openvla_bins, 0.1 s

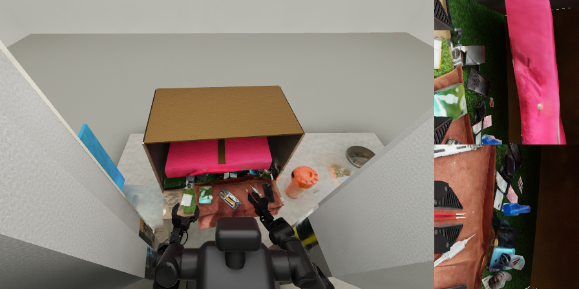R 244 359 1305, -28 -37 88, 95 -22 21, 20. L -181 370 1160, 11 -54 83, 99 10 -7, 108. Camera 1262, 0 -64 -77

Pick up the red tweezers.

128 128 128 128 128 128 44 128 128 128 128 128 128 255
